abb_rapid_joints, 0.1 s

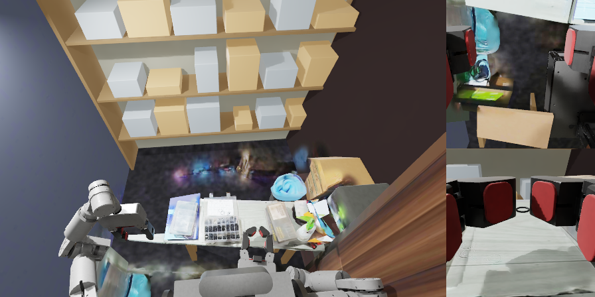R joints -77 109 113 56 -11 -136 -30, 407 -172 62, 98 -19 -3, -19 -98 -1, 2. L joints -148 -62 126 -113 -73 133 -65, 376 428 144, -1 0 -100, -4 -100 0, 106. Camera -47 22 1266, 65 -3 -76, -7 -100 -2
T_ROB_R: MoveAbsJ [-77.5,108.8,112.6,56.3,-11.0,-135.8,-30.1], vmax, fine, tool0;
T_ROB_R: g_MoveTo 2.5;
T_ROB_L: MoveAbsJ [-148.0,-62.4,126.1,-112.5,-72.5,133.3,-64.8], vmax, fine, tool0;
T_ROB_L: g_MoveTo 106.0;

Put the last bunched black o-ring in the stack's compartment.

T_ROB_R: MoveAbsJ [-69.4,110.0,105.7,61.1,-10.9,-129.0,-28.4], vmax, fine, tool0;
T_ROB_R: g_MoveTo 1.9;
